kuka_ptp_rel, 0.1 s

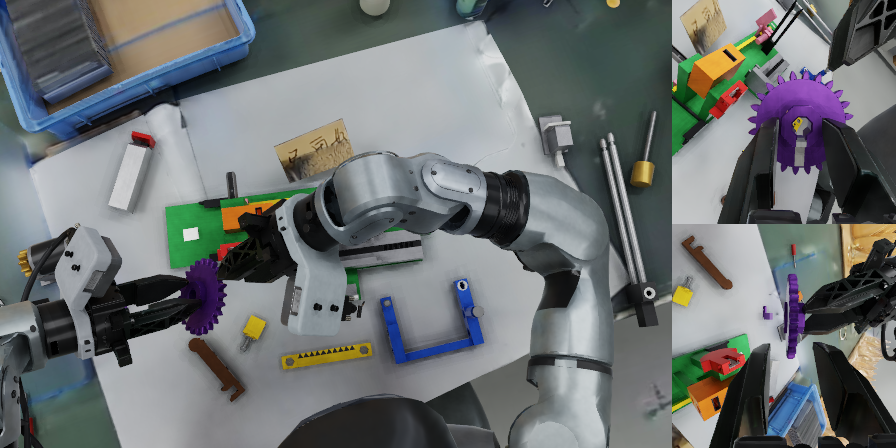R joints -89 -42 44 -5 12 -14 68, 237 75 237, -10 76 -64, 24 64 73, 27. L joints -61 90 -27 -3 -76 63 -71, 235 135 214, 2 -88 -48, -78 -31 55, 28. Camera 155 4 824, 17 -5 -98, -30 -95 0

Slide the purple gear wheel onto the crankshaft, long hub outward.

R: PTP_REL {A1 0.03, A2 0.24, A3 0.19, A4 0.04, A5 -0.28, A6 0.09, A7 -0.24}
R: GRIP(26.3)
L: GRIP(0.0)
